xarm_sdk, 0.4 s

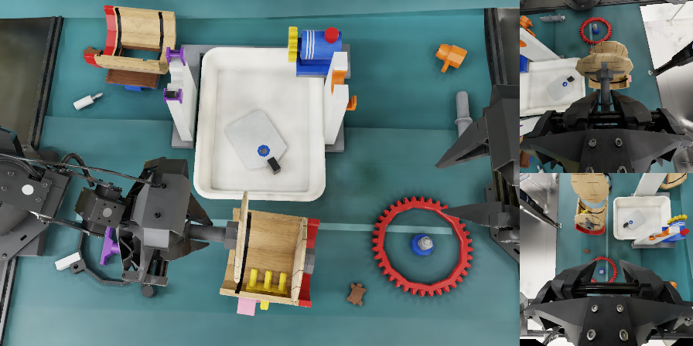R -19 -219 252, 0 57 -82, 100 -1 -1, 52. L -71 86 179, -6 -68 -73, -100 9 -1, 22. Camera -176 0 785, 30 2 -95, 3 -100 -1
right.set_servo_cartesian([-19.4, -219.4, 252.2, -179.6, -34.8, 89.4])
right.set_gripper_position(646)
left.set_servo_cartesian([-70.7, 86.2, 179.0, -179.5, -42.8, -95.5])
left.set_gripper_position(271)

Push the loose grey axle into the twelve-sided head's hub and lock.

right.set_servo_cartesian([-19.5, -219.5, 252.2, -179.5, -34.8, 89.4])
right.set_gripper_position(651)
left.set_servo_cartesian([-78.2, 83.9, 141.8, -180.0, -44.3, -96.4])
left.set_gripper_position(108)
